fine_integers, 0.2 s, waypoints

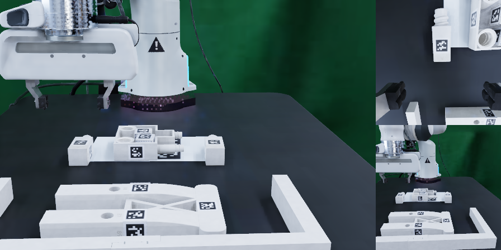R 386 -138 111, -1 0 -100, 9 100 0, 79. Camera 1068 -26 277, -95 9 -29, 9 100 0
38616,-13762,11088,-1378,-31297,35,7854

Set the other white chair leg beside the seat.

38346,-13710,11111,-1361,-31305,28,7938
